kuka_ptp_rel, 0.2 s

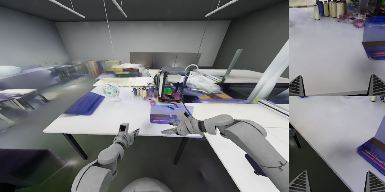R joints -66 -41 12 -144 20 -68 43, 449 -142 186, 50 55 -67, 74 -67 -1, 99. L joints 86 1 16 -152 6 58 6, 459 125 157, 84 -9 -53, -11 -99 0, 112. Base. Head 0 30. Camera 47 25 695, 86 0 -50, 0 -100 0

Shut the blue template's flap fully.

R: GRIP(100.1)
L: GRIP(111.9)
SET_base({forward 10.3, left -1.4, turn_left -0.01})
